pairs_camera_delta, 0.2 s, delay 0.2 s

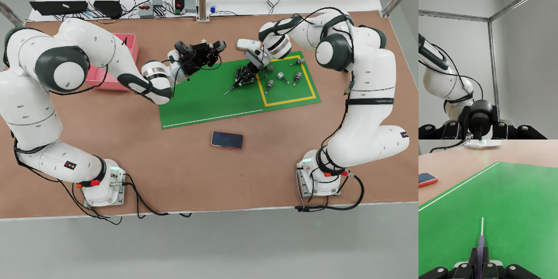R 151 -308 1154, -71 67 23, -63 -74 24, 10. L 39 -368 807, 83 -33 -45, -52 -15 -84, 30. Camera 1018, 1 -31 -95

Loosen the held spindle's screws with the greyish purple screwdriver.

R: position x=+0 y=+0 z=+0 grip=+24 | L: position x=+1 y=-1 z=+1 rotation rx=-0.1 ry=+0.3 rz=+0.0 grip=-29
